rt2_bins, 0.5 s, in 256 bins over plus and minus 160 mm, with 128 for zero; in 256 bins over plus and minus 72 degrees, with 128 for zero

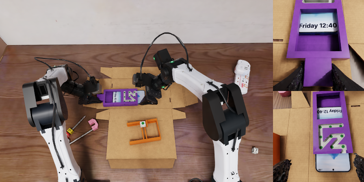R 389 25 83, -5 64 -77, 100 3 -4, 88. L 406 225 18, 1 -72 -70, -100 -2 1, 34. Camera -13 41 818, 50 1 -87, 0 -100 -1

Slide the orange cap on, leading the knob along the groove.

0 83 128 140 121 128 132 13 128 128 128 128 128 128 255
